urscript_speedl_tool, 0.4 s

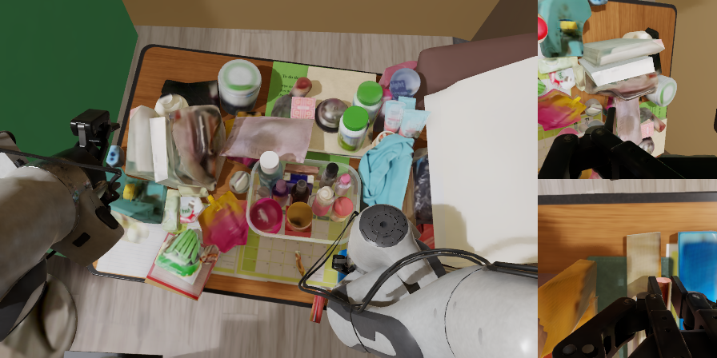R 197 1008 99, 9 99 -11, -98 11 15, 16. L -231 662 241, 7 82 56, 9 -57 82, 87. Camera 1034, 0 96 29, 100 0 0

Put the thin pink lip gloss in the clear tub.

speedl(in_tool([0.008, 0.015, -0.049, 0.01, 0.01, 0.06]), a=5) # right
rq_move(254) # right
speedl(in_tool([0.000, 0.000, 0.000, 0.00, 0.00, 0.00]), a=5) # left
rq_move(0) # left
